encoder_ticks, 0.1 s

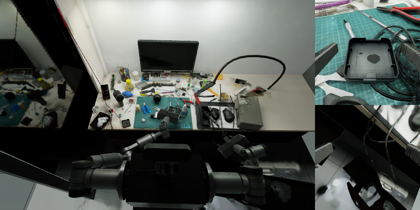R joints 114 -60 -73 -141 44 130 -19, 312 -398 131, 57 0 -82, 49 -80 34, 92. L joints -115 -120 142 -49 44 47 -60, 616 -65 38, 80 -26 -54, -31 -95 0, 83. Camera -147 21 1200, 57 3 -82, 3 -100 -1
3346,1370,1215,444,2543,3523,1837,92,743,684,3669,1495,2551,2587,1361,83

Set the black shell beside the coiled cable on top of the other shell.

3346,1370,1215,444,2543,3523,1837,92,740,680,3667,1512,2563,2582,1344,82
